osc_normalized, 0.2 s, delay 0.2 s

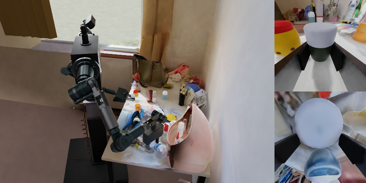R 394 -384 24, 0 1 -100, 84 55 1, 79. L 326 185 15, 93 -26 -26, -27 -96 0, 37. Camera 149 -1369 1162, 11 82 -56, 99 -14 0

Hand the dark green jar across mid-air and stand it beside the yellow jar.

[0.001, 0.001, -0.009, 0.000, 0.000, 0.000, -0.99, 0.000, 0.000, 0.000, 0.000, 0.000, 0.000, 0.19]
